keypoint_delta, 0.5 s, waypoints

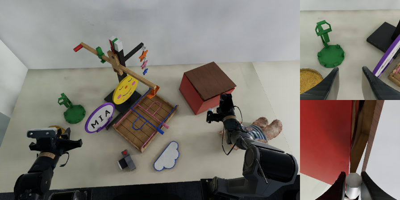R 362 722 410, 10 30 95, -15 -94 31, 16. L -308 625 208, -7 56 82, 100 1 7, 24. Camera 895, 2 88 48, 100 -2 0

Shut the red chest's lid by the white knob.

R500519501500485505504515495 L500500500496500500505500500
